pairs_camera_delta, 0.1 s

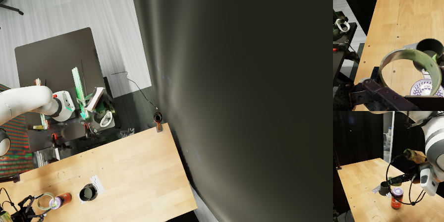R -650 490 954, 62 -33 71, 43 90 4, 84. Camera 1258, 0 -24 -97

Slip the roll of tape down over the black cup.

position x=+9 y=+36 z=+7 rotation rx=+1.3 ry=-1.1 rz=+7.2 grip=-23
